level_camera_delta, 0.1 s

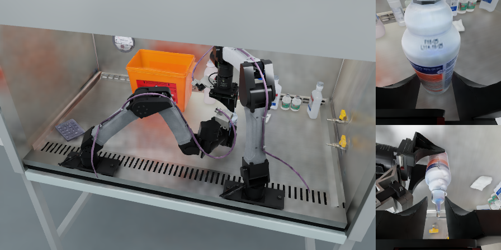R 174 749 1018, 1 100 -1, 33 1 94, 32. L 174 878 1020, 58 9 81, 81 2 -59, 58. Camera 907, 0 64 77, 100 0 0

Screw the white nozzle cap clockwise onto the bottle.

R498502506500500500499 L500500500500500500487
